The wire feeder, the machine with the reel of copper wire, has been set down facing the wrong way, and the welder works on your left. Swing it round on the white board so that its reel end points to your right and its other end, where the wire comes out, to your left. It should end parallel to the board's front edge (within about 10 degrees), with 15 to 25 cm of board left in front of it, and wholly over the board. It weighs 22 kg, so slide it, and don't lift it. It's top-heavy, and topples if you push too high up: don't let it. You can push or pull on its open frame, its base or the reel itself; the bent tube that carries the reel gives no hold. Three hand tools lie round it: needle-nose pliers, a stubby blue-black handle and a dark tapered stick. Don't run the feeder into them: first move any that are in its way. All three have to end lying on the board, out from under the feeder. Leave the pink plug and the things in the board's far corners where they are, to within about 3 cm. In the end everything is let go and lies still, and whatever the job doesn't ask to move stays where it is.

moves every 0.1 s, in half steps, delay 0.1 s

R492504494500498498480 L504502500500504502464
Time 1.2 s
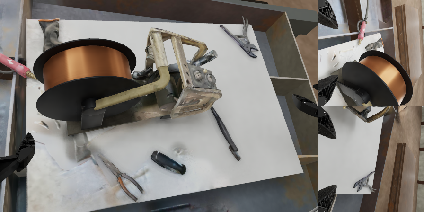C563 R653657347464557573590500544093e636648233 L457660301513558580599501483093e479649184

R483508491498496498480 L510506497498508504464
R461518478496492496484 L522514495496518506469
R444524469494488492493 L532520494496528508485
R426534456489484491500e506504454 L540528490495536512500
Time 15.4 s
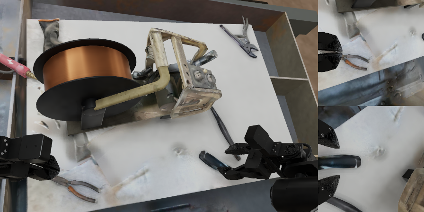C563 R603700298467592520550499586057e645645208 L483690283561579501505498400000e421593211

L474488507492466470500
L474490503490466470500
L474490503490466470500
Re508496504 L476488505492466470500
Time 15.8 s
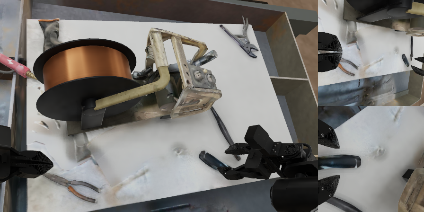C563 R603700298467592520550499586057e645644208 L479686286576563515528489405000e420590210

Re508496504 L478490505490466470500
R500494508498502504460 L480492503490466470500
R501490518496506506460 L482492503490468470500
R512480543495514512460 L482494503490468470500
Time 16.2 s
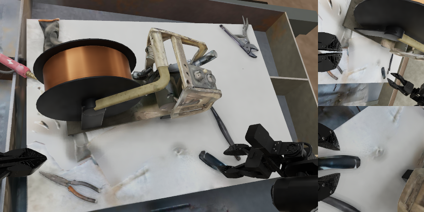C563 R604699299466592519552502586030e645645211 L475682289583545533547476415000e420590208

R511470559493520520471 L484490505492468470500
R518458583491530526483 L486492503490468468500
R519452597488534531495 L488492505490468468500
R522448607488534533500e497490602 L490492505490468468500
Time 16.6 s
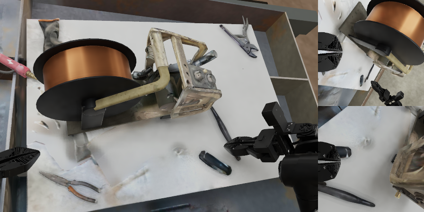C563 R606692313453586519565520574000e643645224 L471679292581528552559459430000e421592206

R518448605488534533500e499482600 L492492504492468468500
R519452603488534531500 L492492504492468468500
R509454600488534533500 L494492504492468466500
R499460594488534533500 L494490508492468466500
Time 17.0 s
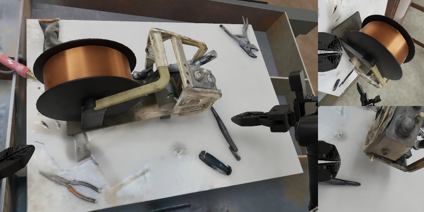C563 R610683333439575524573543553000e640643243 L468676295570513570563442448000e421595205

R495464588488534533500 L496492508492468466500
R490470585490536533500 L496490508492468468500
R488472581490538533500 L498492508492470468500
R480476577488536533500e453478559 L497492510492468466500
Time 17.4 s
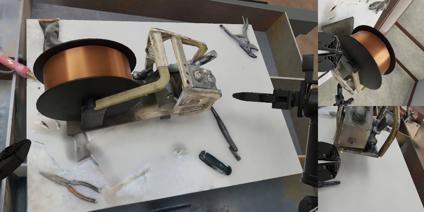C563 R608678349431563535572563529000e631639258 L466674298553503585558425467000e422598202

R478478579490536533500e449474557 L497490512492468466500e509522478
R476478575490536533500 L499490512494468466500e509524476
R472478570488536535500 L493488514494466466500
R463480566490536537500 L499490514494468466500
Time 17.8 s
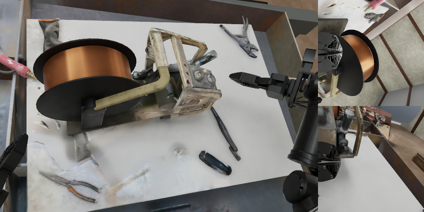C563 R605675364430552548562579505000e620634269 L464672301530497595544412484000e424603199

R463482562490536537500 L497490514494468466500
R461486560490528531500 L497490514494468466500
R457484560491520526500 L497488514494468468500
R449488555491516526500 L495488516494466468500
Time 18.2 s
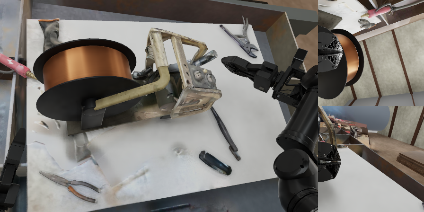C563 R597673377431541559543589488000e612628276 L462671304505498600525403497000e427609196

R444496547491514526500 L495488516494466466500
R446500537491510524500 L499488514494472470500
R454502530493508520500 L499488512497476476500e527538477
R465498522497506514500 L498490508499484484500e523530481
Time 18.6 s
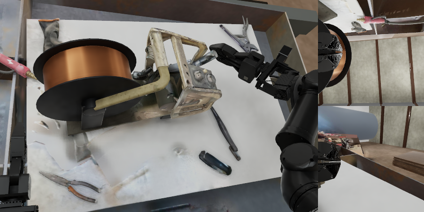C563 R588673385430534563527594480000e613625278 L460670307483504599505400505000e430615193

R477498511496504508500 L498494504499490488500
R488504503 L498498502500496494500
R494504498
R498504498
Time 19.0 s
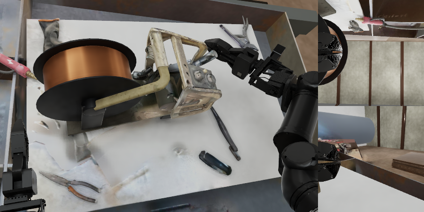C563 R585673387430532564524595479000e613625278 L460669307480505598500400505000e433618191

R496502500
R496504500
hold
hold
